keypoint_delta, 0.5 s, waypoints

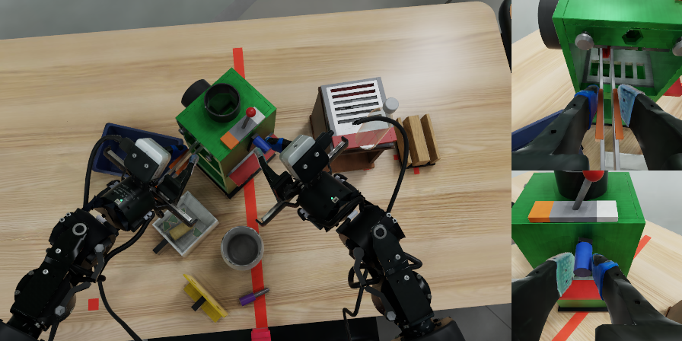R 12 614 204, -66 30 68, 71 -1 70, 14. L -101 647 202, 57 42 70, 77 1 -64, 16. Camera 813, 0 96 26, 100 0 0

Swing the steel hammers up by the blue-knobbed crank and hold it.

R500500500503500503496500496 L454487452489505506515506486
